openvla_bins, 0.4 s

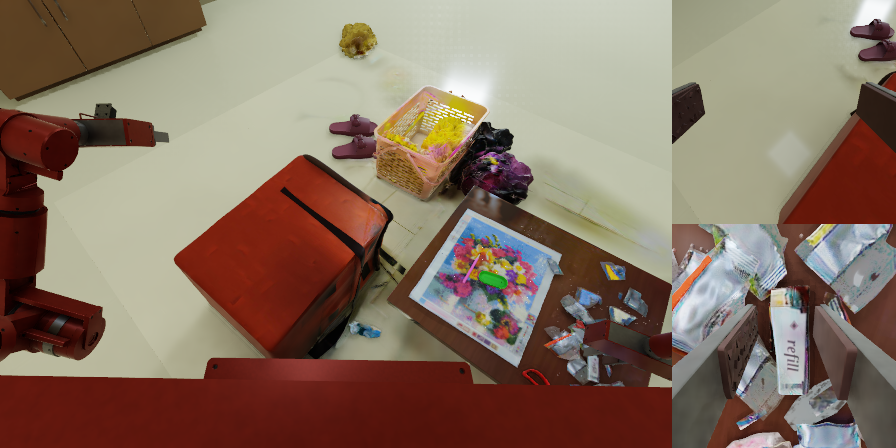R 627 316 766, 9 46 89, 89 37 -28, 33. L -411 -181 671, 0 -22 98, 100 -1 0, 94. Base. Camera 841, -1 -59 -81

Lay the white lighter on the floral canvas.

130 129 131 130 126 125 88 128 128 128 128 128 128 255 128 128 128
